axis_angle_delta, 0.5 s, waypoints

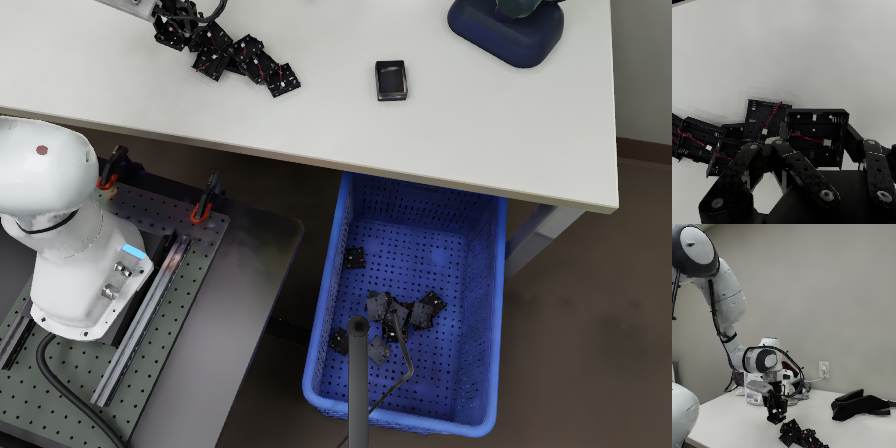R 433 37 90, 0 0 -100, 14 99 0, 58. Camera -152 -481 831, 37 12 -92, 30 -95 0

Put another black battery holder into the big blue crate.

position: -0.3 -27.6 0.2; rotation: 0.07 0.04 -1.00 22.1; gripper: 1.8
